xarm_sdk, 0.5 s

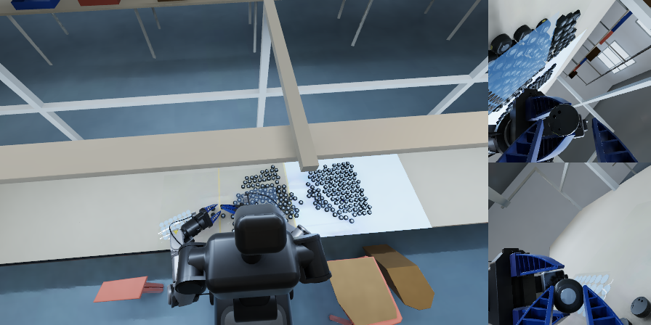R 334 124 129, 27 96 10, 66 -11 -75, 25. L 323 159 138, 61 -75 -27, 67 30 68, 42. Camera -95 21 1420, 49 -3 -87, -8 -100 -1
right.set_servo_cartesian([333.6, 123.6, 129.5, -82.1, -41.1, -21.2])
right.set_gripper_position(210)
left.set_servo_cartesian([323.2, 159.0, 137.7, 111.3, 43.0, 54.2])
left.set_gripper_position(353)

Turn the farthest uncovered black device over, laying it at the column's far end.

right.set_servo_cartesian([333.3, 121.5, 131.3, -81.8, -41.0, -21.4])
right.set_gripper_position(123)
left.set_servo_cartesian([326.4, 149.0, 134.1, 111.8, 44.3, 55.1])
left.set_gripper_position(359)
